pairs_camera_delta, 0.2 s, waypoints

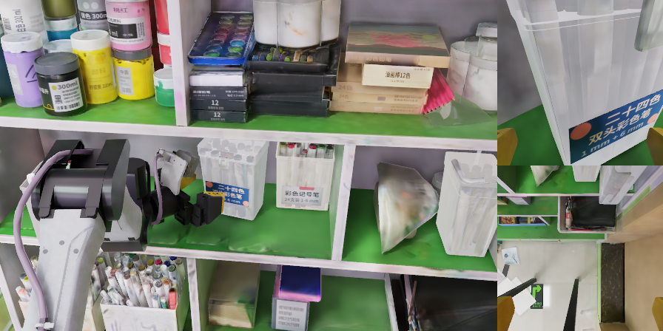R 362 -4 520, 6 52 85, 99 4 -10, 94. L -88 44 1011, 72 -26 65, 69 40 -60, 88. Camera 624, 0 -86 -51

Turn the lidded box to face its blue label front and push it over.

R: position x=+0 y=+0 z=+0 rotation rx=+0.1 ry=+0.0 rz=+0.0 | L: position x=+38 y=+9 z=+30 rotation rx=-3.5 ry=-0.4 rz=-0.5 grip=-1
